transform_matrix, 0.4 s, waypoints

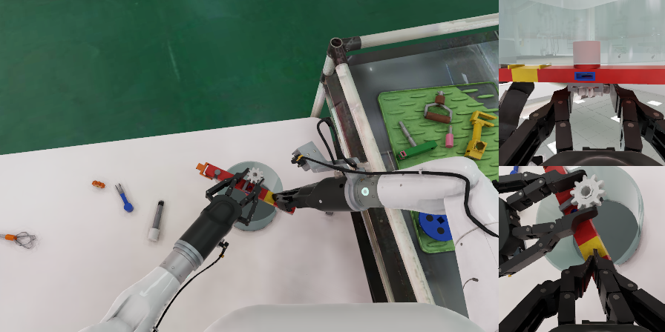R 536 -64 157, 21 60 -77, 57 -72 -40, 0. L 586 -7 157, 80 -54 -24, 56 83 1, 40. Camera 235 -3 1037, 40 1 -92, 2 -100 0
right matrix: 0.793 0.573 0.208 0.536 0.360 -0.716 0.599 -0.064 0.491 -0.400 -0.774 0.157; gripper: 0.000
left matrix: -0.195 0.564 0.803 0.586 0.147 0.826 -0.544 -0.007 -0.970 0.012 -0.244 0.157; gripper: 0.040

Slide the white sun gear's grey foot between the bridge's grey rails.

right matrix: 0.794 0.572 0.205 0.535 0.368 -0.721 0.587 -0.067 0.483 -0.391 -0.783 0.154
left matrix: -0.169 0.564 0.809 0.584 0.124 0.826 -0.550 -0.008 -0.978 0.007 -0.209 0.160; gripper: 0.000
